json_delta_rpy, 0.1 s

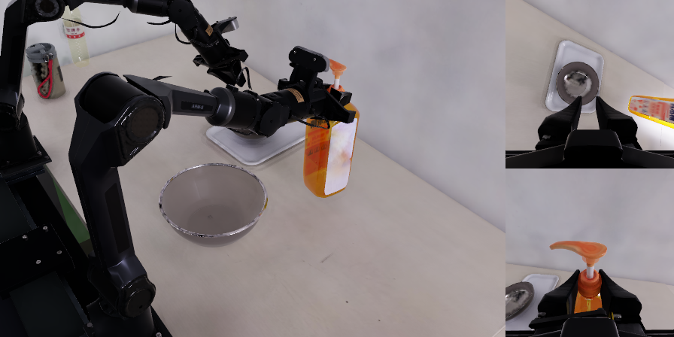R 496 -224 272, 96 14 -24, 14 -99 0, 34. L 469 76 179, 48 -26 -84, 21 -89 39, 27. Camera -127 -798 763, 46 62 -63, 81 -59 1

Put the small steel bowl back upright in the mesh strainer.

{"right": {"position": {"x": -0.4, "y": 1.0, "z": 0.0}, "grip": 0.00}, "left": {"position": {"x": 1.5, "y": 13.4, "z": -16.6}, "rotation": {"roll": 3.1, "pitch": 1.2, "yaw": -1.4}}}
